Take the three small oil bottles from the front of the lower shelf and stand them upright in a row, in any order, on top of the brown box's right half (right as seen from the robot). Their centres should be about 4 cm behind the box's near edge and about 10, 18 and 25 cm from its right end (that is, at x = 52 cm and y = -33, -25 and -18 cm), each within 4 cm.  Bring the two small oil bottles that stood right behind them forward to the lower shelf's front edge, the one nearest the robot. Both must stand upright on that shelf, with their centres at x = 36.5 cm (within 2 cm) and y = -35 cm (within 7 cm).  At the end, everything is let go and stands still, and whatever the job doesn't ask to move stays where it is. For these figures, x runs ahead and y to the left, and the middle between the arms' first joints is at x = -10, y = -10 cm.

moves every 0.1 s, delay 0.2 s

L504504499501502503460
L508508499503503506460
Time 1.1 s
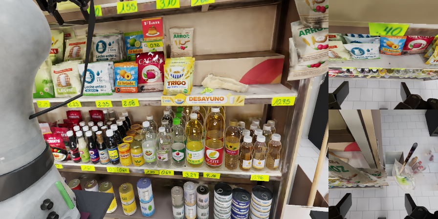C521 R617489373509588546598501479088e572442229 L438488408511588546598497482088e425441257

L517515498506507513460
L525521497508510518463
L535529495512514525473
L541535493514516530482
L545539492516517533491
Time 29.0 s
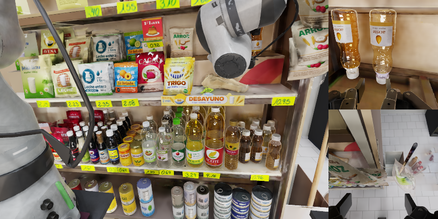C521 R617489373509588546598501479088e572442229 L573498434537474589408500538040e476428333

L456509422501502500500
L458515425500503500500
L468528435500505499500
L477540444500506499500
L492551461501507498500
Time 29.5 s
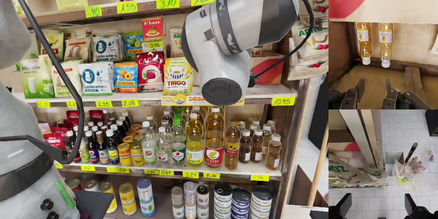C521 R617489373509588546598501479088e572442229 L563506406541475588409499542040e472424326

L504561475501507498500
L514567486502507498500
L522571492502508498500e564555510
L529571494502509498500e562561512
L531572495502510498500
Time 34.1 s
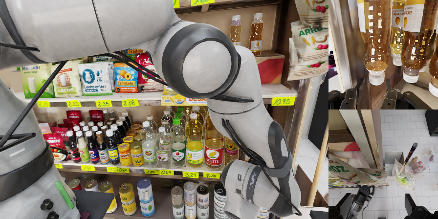C521 R617489373509588546598501479088e572442229 L606602407566476571427500568040e512510336

L505509505
L503508502
L502507500
L502506500
L502504501
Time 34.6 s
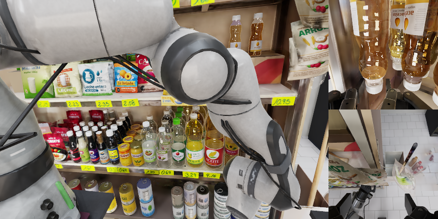C521 R617489373509588546598501479088e572442229 L608603410567476571427500569040e512513337

L503501502
L503498502
L502497502
L501497501
L499498501
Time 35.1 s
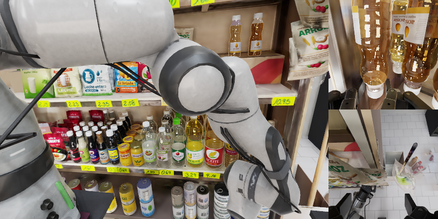C521 R617489373509588546598501479088e572442229 L608605410566474571427500568040e511517337

L499498500
hold
L499498500500500500460
L499498500500500500460
L499498500500500500462
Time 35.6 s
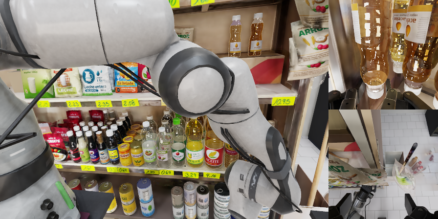C521 R617489373509588546598501479088e572442229 L609605410566474571427500568039e511517337

L499498500500500500470
L497494497500500500470
L495490494500500500470
L488487484500501500490
L482484475499502500490
L472480464499503500490
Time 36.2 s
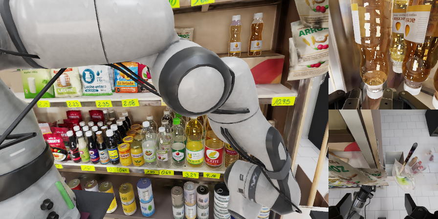C521 R617489373509588546598501479088e572442229 L608605409566474571427499568029e511516336

L465476457498504499490
L455464459497502499490
L448453463497500499490
L446440471496497499490e506419477
L446430477496495499490e500413479
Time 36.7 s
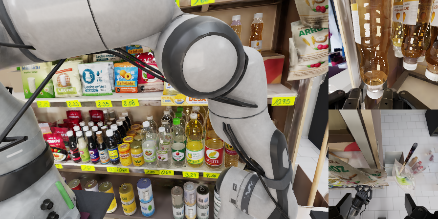C521 R617489373509588546598501479088e572442229 L599600398568473568428497570029e514506331

L450422484496493499490
L453417488496492499490
L457415493496490498490
L460414496496489498490
L462414498497488499490
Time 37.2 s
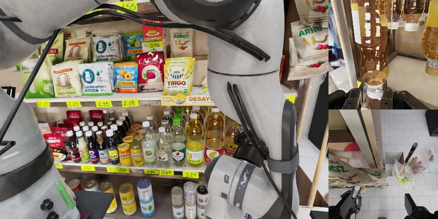C521 R617489373509588546598501479088e572442229 L583579392561473574422497563029e514482324

L464414498498488500490
L465415497498487500490
L466417497498487500490
L467418497497488501490
L468420498497488501490
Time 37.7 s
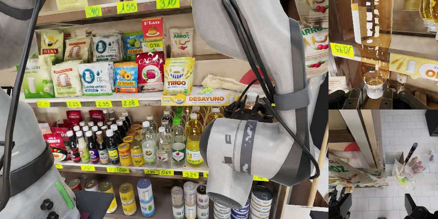C521 R617489373509588546598501479088e572442229 L571551393547472583413500549029e505456322

L467420499497488501490
L467420499497488501490
L469420502497488501490
L470420505497488500490
L475424518497489500490
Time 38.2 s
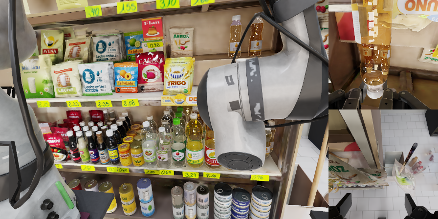C521 R617489373509588546598501479088e572442229 L559521394530472591405499531029e486434321

L480428529497490500490
L488441547498492500490
L494452560498494500490
L503464569499496500490
L511471572
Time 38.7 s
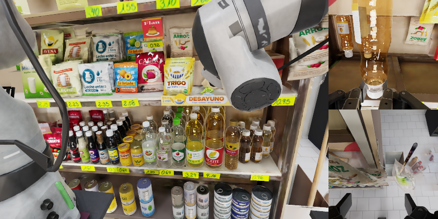C521 R617489373509588546598501479088e572442229 L553497406517474595402500517029e470422323

L516479574
L520485574500500501490
L522491571
L524496568
L524498559
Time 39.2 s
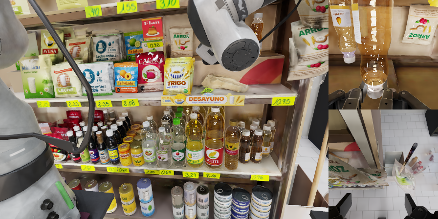C521 R617489373509588546598501479088e572442229 L553491431513475596401501514029e467422329

L523499552
L521499540502502500490
L519498532502503499490
L517500520502503499490
L514503512501503499490
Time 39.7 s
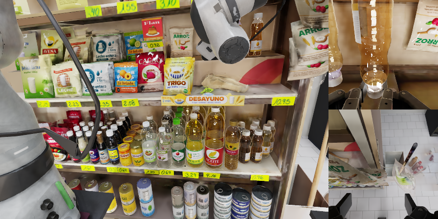C521 R617489373509588546598501479088e572442229 L556491450512475596401499512029e474426335

L512504507501503498490
L511504505501503498490
L510502505500503498490
L509502504500503498490
L508502504500503498490
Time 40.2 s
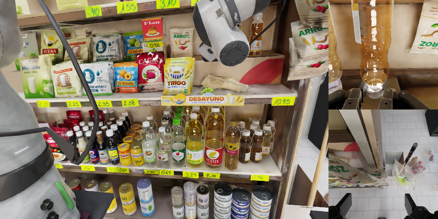C521 R617489373509588546598501479088e572442229 L558492453512475596401498512029e477428337

L508502504500503498490
L508502504500503498490
L508502504500503498490
L507502504500503498490
L505502503
L503502502
L502502501
hold
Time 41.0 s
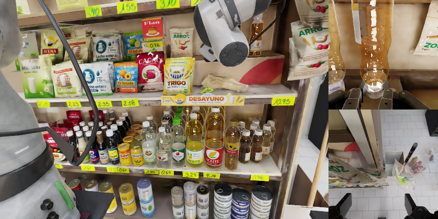C521 R617489373509588546598501479088e572442229 L559492454514474596401500515029e477429337

hold
hold
hold
L500501499500500500514
L500501499500500500510
L500501499500500500510
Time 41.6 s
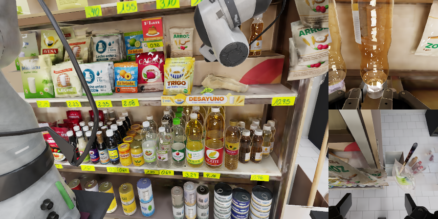C521 R617489373509588546598501479088e572442229 L560492454514474595401500515029e478429338

L499500499500500500505
L498497493
L497495487
L495495475
L493495464
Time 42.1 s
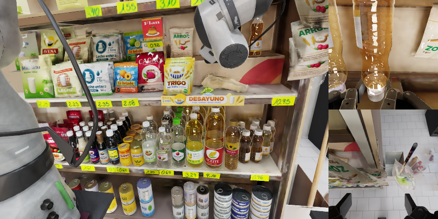C521 R617489373509588546598501479088e572442229 L560494454515475596401500515040e478429337

L488496449
L482497439
L478499428
L475500422
L473503419501499500500
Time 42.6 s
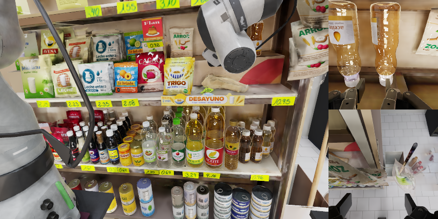C521 R617489373509588546598501479088e572442229 L561496442517475595402500517040e477428334

L471506419
L471512422500500500500
L472516425500501500500
L481526434497503501500
L488535442494504502500
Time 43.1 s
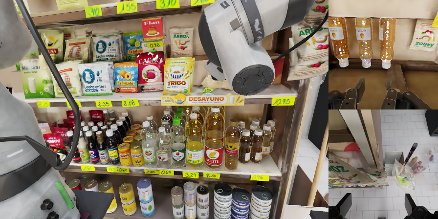C521 R617489373509588546598501479088e572442229 L558502414519476595402500519040e474425326

L499545459490504503500
L509554472487504503500
L518562485484504504500
L523565493483504505500
L528567496482504506500
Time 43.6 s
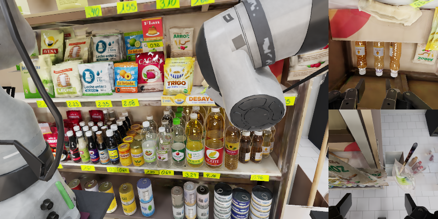C521 R617489373509588546598501479088e572442229 L560519395528488595404500529040e476426321

L531567498482505506500
L534567498483506507500
L535567498483507507500e527524522
L535568497484507507500e528528524
L535569498484506507500
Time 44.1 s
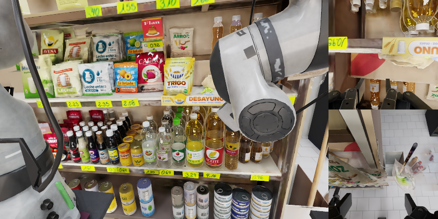C521 R617489373509588546598501479088e572442229 L571545392536514592407500536040e485432324

L533571500487505507500
L533572501489505506500
L532573503493504505500
L530575506496503504500
L529572516498497502500
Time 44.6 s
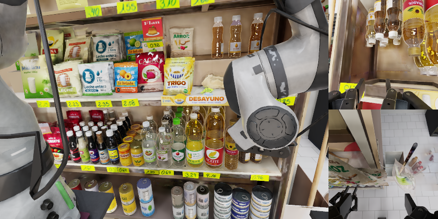C521 R617489373509588546598501479088e572442229 L582570391541534584410501544040e495444332

L529569526499492500500
L526553535500486500500
L521537541500481500500
L517521539501481501500
L514511535501482502500
